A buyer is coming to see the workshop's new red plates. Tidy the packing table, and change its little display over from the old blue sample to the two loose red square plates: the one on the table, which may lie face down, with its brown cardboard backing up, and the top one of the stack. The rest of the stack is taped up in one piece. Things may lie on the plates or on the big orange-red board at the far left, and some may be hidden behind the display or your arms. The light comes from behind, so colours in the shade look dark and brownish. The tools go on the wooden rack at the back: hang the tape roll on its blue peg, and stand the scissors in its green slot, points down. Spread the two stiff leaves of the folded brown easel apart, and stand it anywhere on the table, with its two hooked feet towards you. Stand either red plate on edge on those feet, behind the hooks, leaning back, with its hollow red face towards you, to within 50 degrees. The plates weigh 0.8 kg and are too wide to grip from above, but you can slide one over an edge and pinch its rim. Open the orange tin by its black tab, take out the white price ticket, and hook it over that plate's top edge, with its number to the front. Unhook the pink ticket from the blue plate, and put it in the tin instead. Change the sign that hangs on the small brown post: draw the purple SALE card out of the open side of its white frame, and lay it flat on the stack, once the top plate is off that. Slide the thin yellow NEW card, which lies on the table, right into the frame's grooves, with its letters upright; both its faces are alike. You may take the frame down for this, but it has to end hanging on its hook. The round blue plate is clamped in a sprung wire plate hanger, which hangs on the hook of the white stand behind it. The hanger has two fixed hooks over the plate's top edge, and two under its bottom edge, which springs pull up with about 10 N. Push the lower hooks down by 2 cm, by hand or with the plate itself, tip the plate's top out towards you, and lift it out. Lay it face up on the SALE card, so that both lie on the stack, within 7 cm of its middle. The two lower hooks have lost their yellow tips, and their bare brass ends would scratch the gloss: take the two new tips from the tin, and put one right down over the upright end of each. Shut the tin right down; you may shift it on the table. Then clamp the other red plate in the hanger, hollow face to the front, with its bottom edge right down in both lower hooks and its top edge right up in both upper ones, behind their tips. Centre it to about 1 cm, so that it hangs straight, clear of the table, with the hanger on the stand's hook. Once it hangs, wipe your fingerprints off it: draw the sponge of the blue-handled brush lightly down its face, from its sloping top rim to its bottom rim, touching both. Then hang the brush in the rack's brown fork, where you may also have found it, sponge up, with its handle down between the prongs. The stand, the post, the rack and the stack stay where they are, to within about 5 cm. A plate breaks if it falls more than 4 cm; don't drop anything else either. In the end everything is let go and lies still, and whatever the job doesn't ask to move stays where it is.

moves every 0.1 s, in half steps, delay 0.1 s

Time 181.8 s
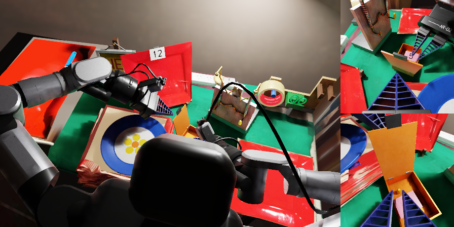C555 R519698357452554569582500557020e611643286 L504684374583554486484500401000e401627339

hold
R498500502500484498500
R499502506500470498500
R507502515500470500500
R507502513500470500500
R507502513500468500500
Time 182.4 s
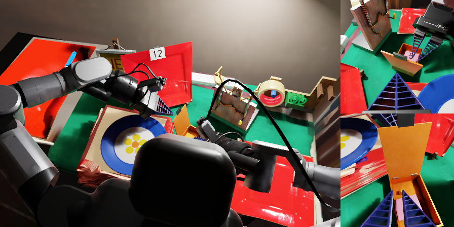C555 R518699357439555557568500573020e612637284 L504684374583554486484500401000e401627339

R508500517500470500500
R508500517500468500500
R504498520502462500500
R501496516500456502500e500570520
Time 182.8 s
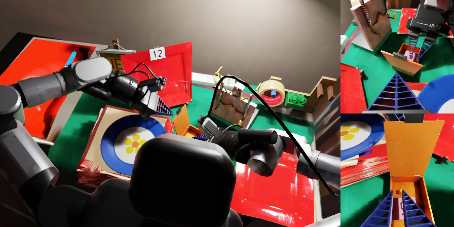C555 R519701358431557544553500585020e610633286 L504684374583554486484500401000e401627339

R497492513501450506500e494578530
R494488511500466508500e494558522
R498488511500486508500e496530511
R502494508
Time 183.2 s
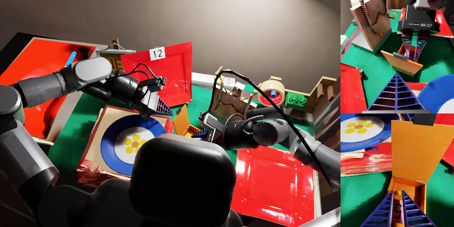C555 R518701360422557526532500595020e610642289 L504684374583554486484500401000e401627339

hold
hold
hold
R495520503500500500495
R489542506502500500495
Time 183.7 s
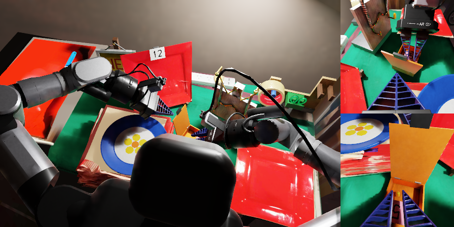C555 R518701360421556526532500595019e610643290 L504684374583554486484500401000e401627339

R489544505
R493532504
R497514503500500500485e498524500
R500506500500500500485e500520498
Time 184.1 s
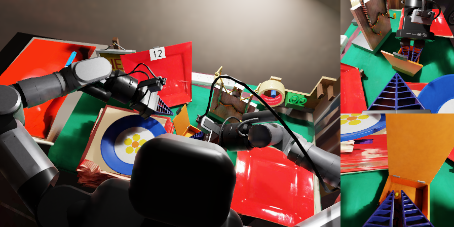C555 R516707361422556527532499595013e608647292 L504684374583554486484500401000e401627339

R500500500500500500491
R500502500500500500492
R500502500500500500492
R500472498
R499444496
